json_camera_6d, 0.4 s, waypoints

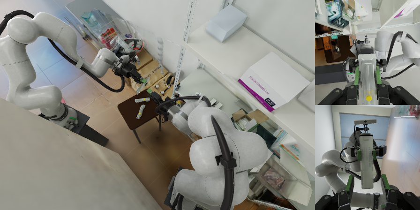R -49 -78 1025, -72 -65 25, 6 30 95, 54. L -80 -142 1048, 82 53 -22, -6 -30 -95, 30. Camera 1938, 0 -37 -93
{"right": {"position": [-0.049, -0.078, 1.025], "rotation": [0.694, -0.699, 0.171, 0.063, 0.295, 0.953], "gripper": 0.054}, "left": {"position": [-0.080, -0.142, 1.048], "rotation": [0.575, -0.790, 0.214, -0.060, -0.302, -0.952], "gripper": 0.030}}

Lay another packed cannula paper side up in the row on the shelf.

{"right": {"position": [-0.095, -0.113, 1.037], "rotation": [0.694, -0.696, 0.184, 0.055, 0.306, 0.951], "gripper": 0.053}, "left": {"position": [-0.080, -0.142, 1.048], "rotation": [0.575, -0.789, 0.214, -0.059, -0.301, -0.952], "gripper": 0.000}}
